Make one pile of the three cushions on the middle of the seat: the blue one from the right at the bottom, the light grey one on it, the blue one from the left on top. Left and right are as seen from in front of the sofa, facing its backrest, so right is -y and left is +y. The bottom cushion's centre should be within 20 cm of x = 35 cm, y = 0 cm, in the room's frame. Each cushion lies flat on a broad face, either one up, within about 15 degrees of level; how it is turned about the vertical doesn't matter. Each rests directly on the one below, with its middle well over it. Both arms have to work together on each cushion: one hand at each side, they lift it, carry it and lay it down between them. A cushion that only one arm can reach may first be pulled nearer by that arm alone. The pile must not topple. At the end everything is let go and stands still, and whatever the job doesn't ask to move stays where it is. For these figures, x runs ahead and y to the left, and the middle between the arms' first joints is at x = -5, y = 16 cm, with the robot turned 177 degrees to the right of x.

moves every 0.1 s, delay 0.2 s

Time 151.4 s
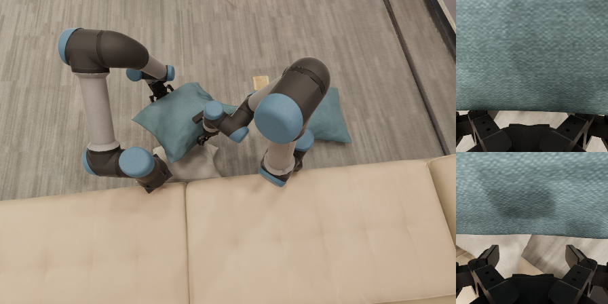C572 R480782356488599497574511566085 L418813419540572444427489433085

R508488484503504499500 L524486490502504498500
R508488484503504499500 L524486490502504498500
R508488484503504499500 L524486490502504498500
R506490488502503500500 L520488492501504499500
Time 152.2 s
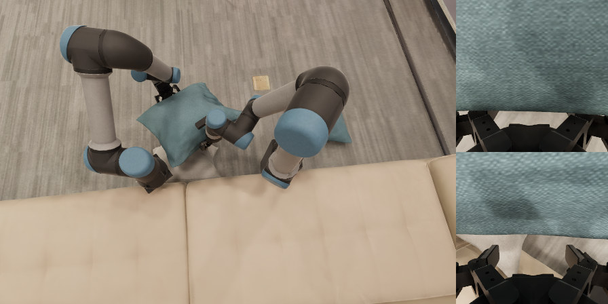C572 R484778348490599501578507562085 L427808415539573444422493437085

R508490483503503500500 L523486488502504499500
R508490483503503500500 L523486488502504499500
R508490483503504500500 L523486488502504498500
R508490483503504500500 L523486488502504498500
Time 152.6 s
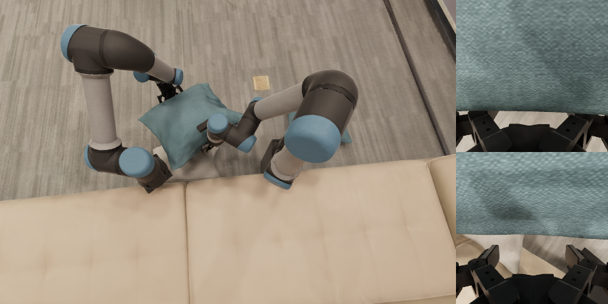C572 R487776344491600503580506560085 L432805413537574444420494440085

R506491487503503500500 L519488490501503499500
R506492486503503500500 L519488489501503499500
R506492486503503500500 L519488488502503499500
R506492484503503500500 L519487487502503499500
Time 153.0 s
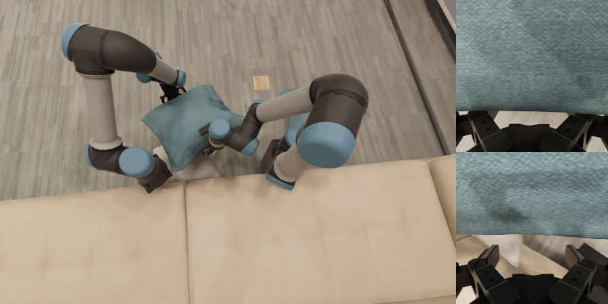C572 R489774340492600505582504558085 L436802411536574444419496442085

R507492483503503500500 L520487486502503499500
R507492482503503501500 L521486486502504500500
R507492482503503501500 L521486485502504500500
R507493481503503501500 L521486485502504500500
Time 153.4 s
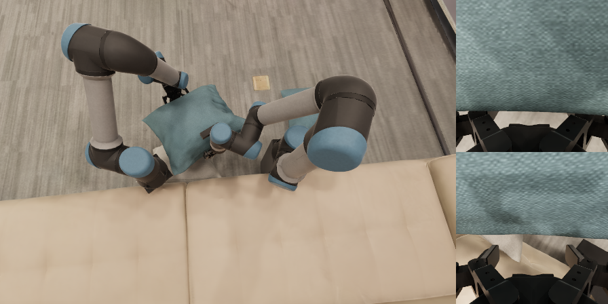C572 R491773336492599507583502556085 L440800409536575445417498444085

R507493481503503501500 L521486485502504500500
R506494485503503500500 L518489488502503500500
R506494485503503501500 L517489487502503500500
R506494485503503501500 L517488486502503500500
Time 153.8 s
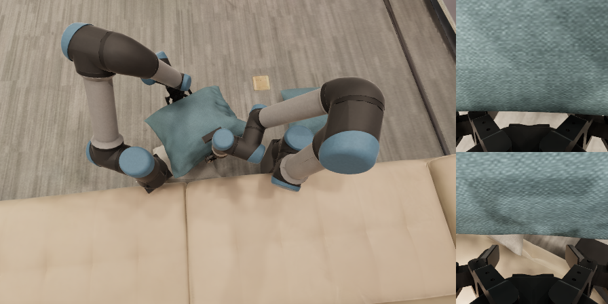C572 R493772331492599509585502553085 L445797406534576445416499446085

R506494483503503501500 L518487485502503500500
R507494482503503501500 L519486484502503500500
R507494481504503501500 L519486483502503500500
R507495481504503501500 L519486483502503500500
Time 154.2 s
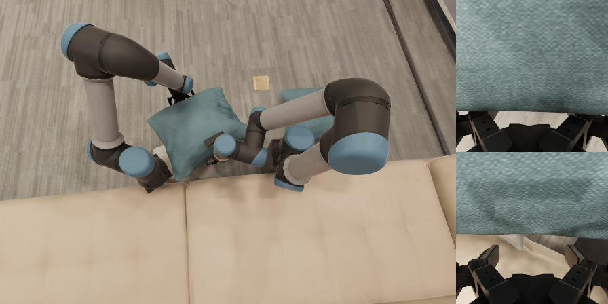C572 R495771327493599511586501551085 L448795403532578446414499448085

R507495481504503501500 L519486483502503500500
R507494481504503502500 L519486483502503500500
R505495485503502502500 L516489485502503500500
R504495485503502502500 L515489485502503501500
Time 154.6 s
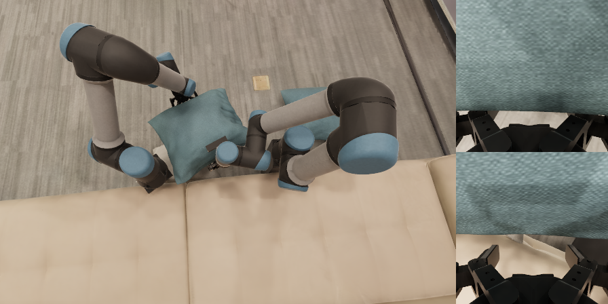C572 R497770322493599514587499549085 L452792400531579447413500450085

R505495485503502502500 L515489484502503501500
R505496483503502502500 L515488483502503501500
R506495482503502502500 L516487482503503501500
R506495481503502502500 L516487481503502501500
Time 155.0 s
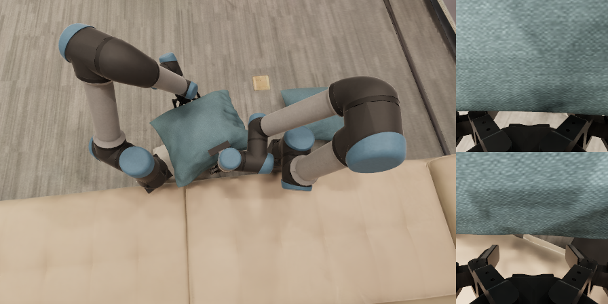C572 R499769318492598516588499548085 L455790397529580448412501452085

R506495480503502502500 L516487481503502501500
R506495480504502503500 L516487481503502501500
R506495480504502503500 L516487480502503501500
R504496484503502503500 L513489484502502501500
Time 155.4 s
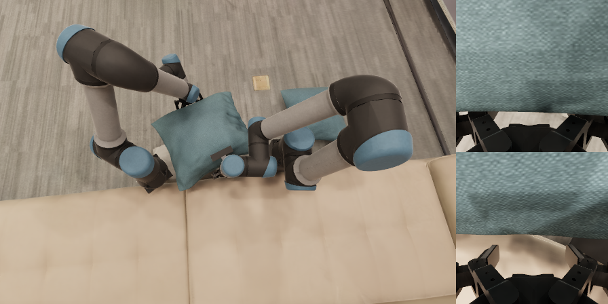C572 R501769313492598518589499546085 L459787393528582449412501453085

R504496485503502502500 L513489483502502501500
R504497484503502502500 L512489483502502502500
R505497483503502502500 L513488481502502502500
R506498481504501503500 L513488480502502502500
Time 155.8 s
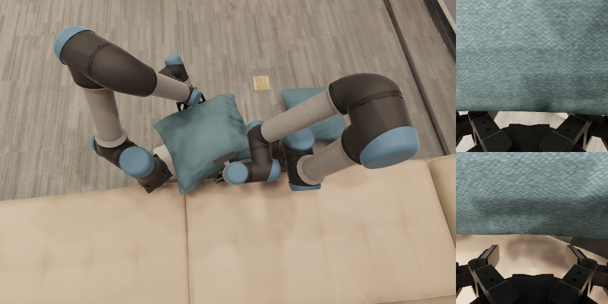C572 R503769309491597520589499545085 L461785390526583450411501455085

R506498481504501503500 L514488479503502502500
R506498480504501503500 L514488479503502502500
R506498480504501503500 L514487479503502502500
R506498480504502503500 L514487479503502502500
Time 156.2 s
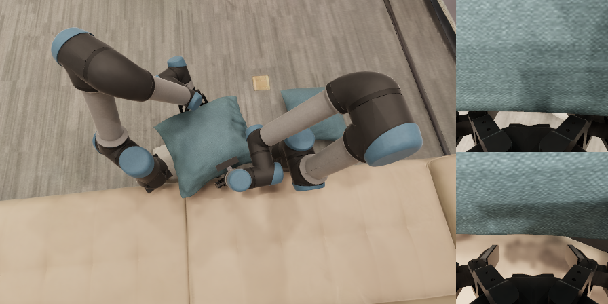C572 R505769304489597523590500544085 L465782386524584452410500456085

R504498484503501503500 L511489482502502502500
R505498485503501503500 L511490482502502502500
R505498484503501503500 L510490481502501502500
R506499483503500503500 L511489480502501502500
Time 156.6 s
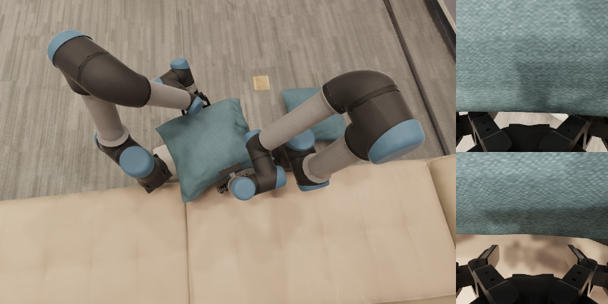C572 R507769299488596526591500542085 L467779382522586454410500457085

R507499482504500503500 L511489478503501502500
R507499481504500503500 L512488477503501502500
R507499481504500503500 L512488477503501502500
R507499481504500503500 L512488477503501502500
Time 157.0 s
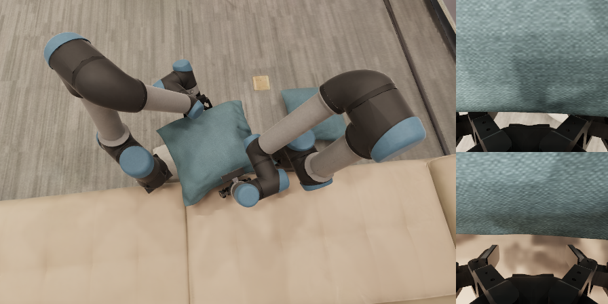C572 R509769295486595528591501542085 L470777378520587456410499457085

R507499481504501503500 L512488477503501502500
R505499485503501503500 L509490481
R506499485503500503500 L509490480502500502500
R506500485503500503500 L508490480502500502500
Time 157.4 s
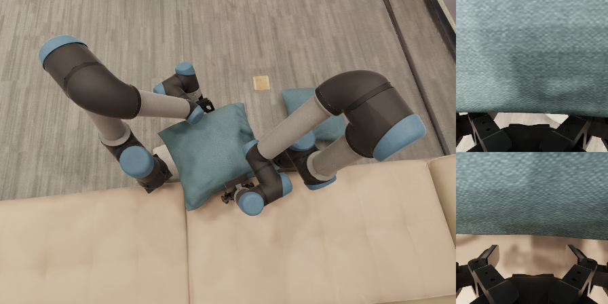C572 R511769290485594530591501542085 L472774374518589458409499458085

R507500484504499504500 L508490478502500503500
R508500483504499504500 L509489477502500503500
R508500482504499504500 L509489476502500503500
R508500482504499504500 L509489475502500503500
